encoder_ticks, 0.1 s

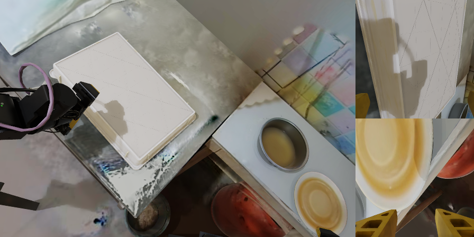R joints -89 96 50 -34 -37 1, 106 -692 50, 61 -13 -78, -79 -10 -60, 38. L joints -49 79 45 -11 -18 -102, 278 153 129, 67 -31 -68, 57 -37 73, 94. Camera 1 -8 774, 45 -15 -88, 21 -94 27
1037,3136,2614,1659,1626,2063,38,1488,2947,2557,1920,1844,893,94

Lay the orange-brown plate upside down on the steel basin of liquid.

994,3179,2599,1736,1546,2192,39,1488,2947,2557,1920,1844,893,94
